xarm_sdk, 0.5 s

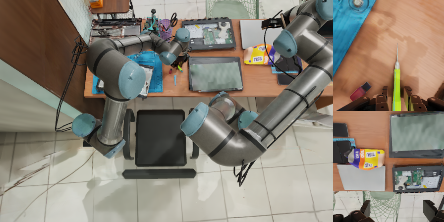R 374 -464 442, 50 -2 -87, 0 100 -3, 87. L 429 -82 15, -1 0 -100, 50 -86 -1, 29. Camera -208 4 1136, 29 0 -96, -1 -100 0
right.set_servo_cartesian([373.8, -464.1, 442.5, -178.2, 29.9, -179.2])
right.set_gripper_position(848)
left.set_servo_cartesian([429.0, -82.2, 15.1, -179.6, 0.2, 30.3])
left.set_gripper_position(285)

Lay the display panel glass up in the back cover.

right.set_gripper_position(849)
left.set_servo_cartesian([429.5, -82.6, 33.6, -179.6, 0.2, 30.3])
left.set_gripper_position(290)
